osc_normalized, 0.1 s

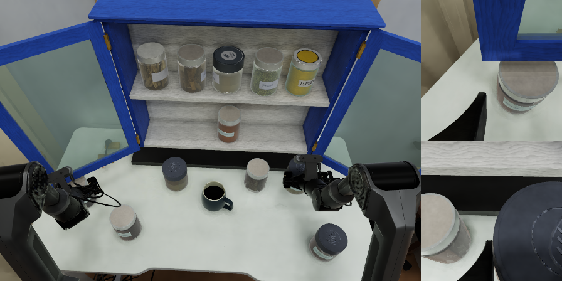R 423 -276 149, 75 3 -66, 3 -100 -1, 85. L 323 442 168, 63 44 -65, 57 -82 -1, 99. Camera -90 4 965, 62 2 -79, 4 -100 0

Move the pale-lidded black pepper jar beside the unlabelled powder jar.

[-0.066, 0.058, -0.003, 0.001, 0.005, 0.002, -0.48, 0.035, 0.025, -0.066, 0.000, 0.000, 0.000, -1.00]
